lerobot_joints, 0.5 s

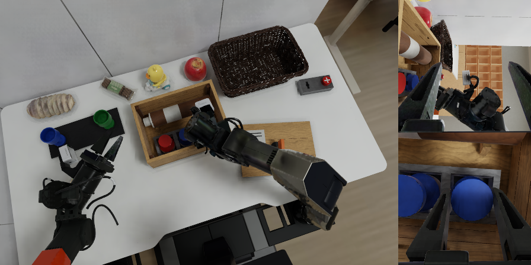R joints 42 117 -85 32 -17 33, 353 -84 78, 56 5 -83, 8 -100 0, 40. L joints -11 97 -33 -60 -34 -90, 365 158 210, 70 -72 -2, 2 0 100, 67. Camera 132 9 855, 26 -9 -96, -31 -95 0
{"right_j1.pos": 42.3, "right_j2.pos": 116.8, "right_j3.pos": -85.2, "right_j4.pos": 32.4, "right_j5.pos": -16.8, "right_j6.pos": 33.3, "right_grip.pos": 44, "left_j1.pos": -11.0, "left_j2.pos": 97.1, "left_j3.pos": -32.7, "left_j4.pos": -59.9, "left_j5.pos": -34.1, "left_j6.pos": -90.3, "left_grip.pos": 74}

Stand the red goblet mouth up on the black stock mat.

{"right_j1.pos": 42.4, "right_j2.pos": 117.2, "right_j3.pos": -85.5, "right_j4.pos": 32.9, "right_j5.pos": -16.9, "right_j6.pos": 33.4, "right_grip.pos": 51, "left_j1.pos": -11.0, "left_j2.pos": 96.9, "left_j3.pos": -32.8, "left_j4.pos": -60.0, "left_j5.pos": -34.1, "left_j6.pos": -90.0, "left_grip.pos": 74}
